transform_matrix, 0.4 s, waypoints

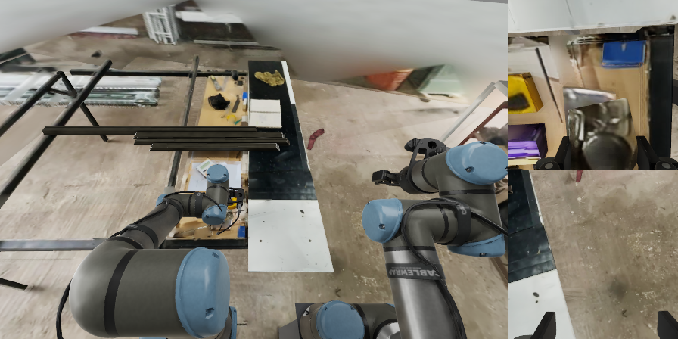R 332 -432 479, 46 -16 -87, -32 -95 1, 88. L 421 117 121, 0 0 -100, -100 5 0, 58. Camera -41 10 1027, 62 -3 -78, -2 -100 2
right matrix: 0.828 -0.320 0.461 0.332 -0.274 -0.947 -0.165 -0.432 0.489 0.010 -0.872 0.479; gripper: 0.088
left matrix: -0.048 -0.999 -0.004 0.421 -0.999 0.048 0.002 0.117 -0.002 0.004 -1.000 0.121; gripper: 0.058

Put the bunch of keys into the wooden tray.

right matrix: 0.829 -0.320 0.459 0.332 -0.274 -0.947 -0.165 -0.432 0.488 0.011 -0.873 0.479
left matrix: -0.012 -1.000 -0.005 0.415 -1.000 0.012 0.002 0.248 -0.002 0.005 -1.000 0.103; gripper: 0.018
